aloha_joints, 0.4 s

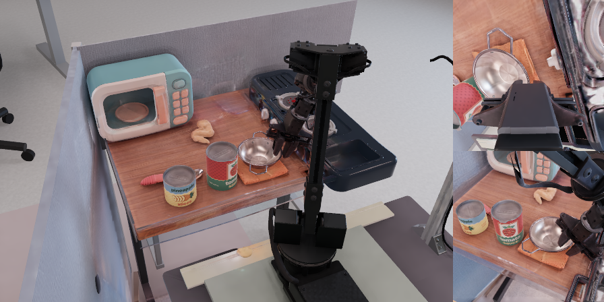R joints -29 14 28 25 55 -25, 270 -95 41, 9 30 -95, -33 -89 -32, 18. Camera -383 287 641, 73 -28 -63, -36 -93 0
[-0.504, 0.243, 0.485, 0.428, 0.964, -0.434, 0.31]

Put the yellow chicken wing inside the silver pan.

[-0.310, 0.267, 0.251, 0.339, 1.055, -0.079, 0.99]
